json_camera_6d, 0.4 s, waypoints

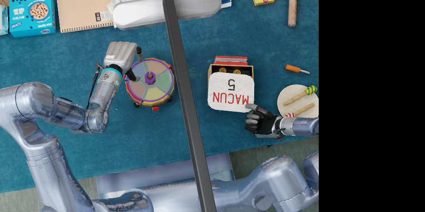R 293 -2 1196, -64 -74 22, 0 28 96, 7, tips -8 106 109, -23 111 141, -29 85 92, -45 83 82, -60 78 70. L -63 -114 1078, 48 29 82, 12 -96 27, 50, tips -1 88 123, 15 129 146, 19 66 66, 34 65 59, 50 71 53. Camera 1221, 0 -29 -96
{"right": {"position": [0.293, -0.002, 1.196], "rotation": [0.771, -0.612, 0.177, 0.003, 0.281, 0.960], "gripper": 0.007, "thumb": [-0.008, 0.106, 0.109], "index": [-0.023, 0.111, 0.141], "middle": [-0.029, 0.085, 0.092], "ring": [-0.045, 0.083, 0.082], "little": [-0.060, 0.078, 0.070]}, "left": {"position": [-0.063, -0.114, 1.078], "rotation": [-0.866, 0.026, 0.499, 0.124, -0.956, 0.266], "gripper": 0.050, "thumb": [-0.001, 0.088, 0.123], "index": [0.015, 0.129, 0.146], "middle": [0.019, 0.066, 0.066], "ring": [0.034, 0.065, 0.059], "little": [0.050, 0.071, 0.053]}}

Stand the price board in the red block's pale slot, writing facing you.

{"right": {"position": [0.291, -0.042, 1.132], "rotation": [0.856, -0.259, 0.447, -0.364, 0.312, 0.878], "gripper": 0.000, "thumb": [-0.008, 0.105, 0.109], "index": [-0.023, 0.112, 0.142], "middle": [-0.030, 0.085, 0.092], "ring": [-0.045, 0.083, 0.082], "little": [-0.060, 0.078, 0.070]}, "left": {"position": [-0.063, -0.114, 1.078], "rotation": [-0.866, 0.025, 0.499, 0.126, -0.956, 0.266], "gripper": 0.055, "thumb": [-0.001, 0.088, 0.123], "index": [0.015, 0.128, 0.146], "middle": [0.019, 0.066, 0.066], "ring": [0.034, 0.065, 0.059], "little": [0.050, 0.071, 0.053]}}
